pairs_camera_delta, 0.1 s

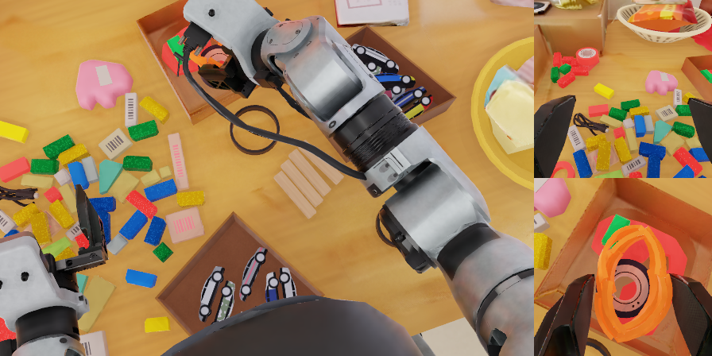R -50 -136 731, -53 -17 83, 56 -81 20, 50. L -211 28 610, -26 -84 48, 96 -26 7, 82. Camera 730, 0 -23 -97

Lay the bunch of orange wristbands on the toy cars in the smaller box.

R: position x=-1 y=-1 z=-13 rotation rx=-0.1 ry=+0.0 rz=-0.3 grip=-1 | L: position x=+0 y=+0 z=+0
